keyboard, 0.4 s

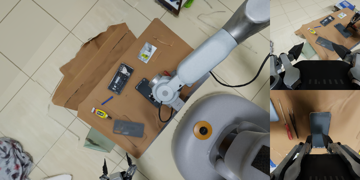R 104 921 40, -1 100 1, -68 0 -74, 31. L -83 804 -233, -23 68 69, 95 0 32, 92. Camera 966, 0 100 6, 100 0 0

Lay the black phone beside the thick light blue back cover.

R> a5 f3 s9 k1 l1
